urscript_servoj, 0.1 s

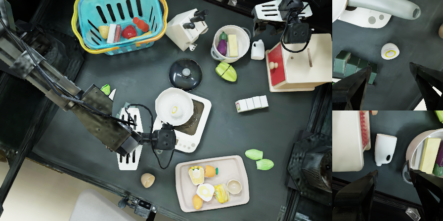R joints -49 27 -10 7 80 -167, 317 -147 87, -17 -2 -98, -46 89 7, 48. L joints -19 13 13 -1 63 -41, -136 105 81, 0 -1 -100, -93 -36 1, 60. Camera -108 14 706, 14 5 -99, 37 -93 1
servoj([-0.8525, 0.4768, -0.1703, 0.1194, 1.3939, -2.9127]) # right
rq_move(56) # right
servoj([-0.3383, 0.2183, 0.2353, -0.0090, 1.1035, -0.7229]) # left
rq_move(3) # left

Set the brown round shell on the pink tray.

servoj([-0.8925, 0.5014, -0.1613, 0.1443, 1.3979, -2.8878]) # right
rq_move(1) # left
